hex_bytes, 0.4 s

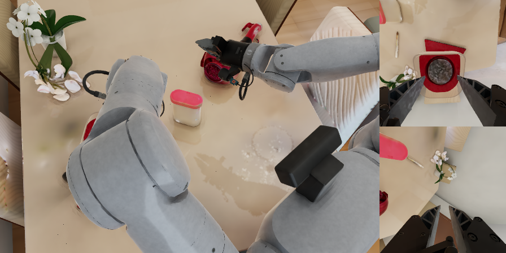R 29 795 775, -80 24 56, -44 -86 -26, 17. L -192 810 506, -36 91 18, -16 13 -98, 66. Camera 1106, 0 84 54, 100 0 0

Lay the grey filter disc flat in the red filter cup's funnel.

800800800800800800CAB80F80C5808048117F5343
